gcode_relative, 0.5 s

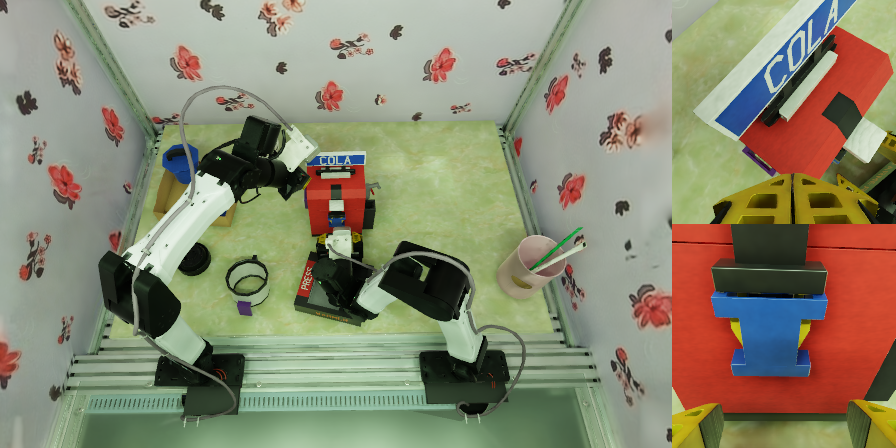R 317 -24 74, 97 0 -23, 1 -100 6, 62. L 370 56 263, 44 -52 -73, -77 -64 -1, 0. Camera -158 -15 985, 49 0 -87, -1 -100 -1

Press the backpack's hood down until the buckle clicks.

T1 G91 G1 X15.9 Y-0.3 Z-4.0 A-0.2 B-0.2 C-0.2 S62.4
